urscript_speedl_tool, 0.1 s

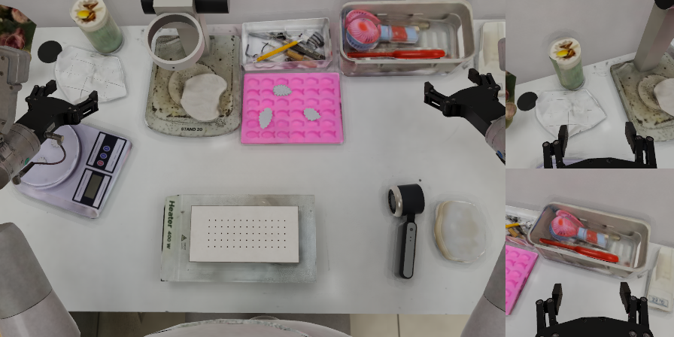R 306 715 318, -23 57 79, 96 -1 29, 71. L -337 722 313, 21 59 78, 96 1 -26, 71. Camera 878, -3 97 24, 100 4 0

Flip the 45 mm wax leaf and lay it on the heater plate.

speedl(in_tool([-0.001, -0.033, 0.011, 0.11, -0.02, -0.25]), a=5) # right
rq_move(19) # right
speedl(in_tool([0.000, 0.000, 0.000, 0.00, 0.00, 0.00]), a=5) # left
rq_move(0) # left
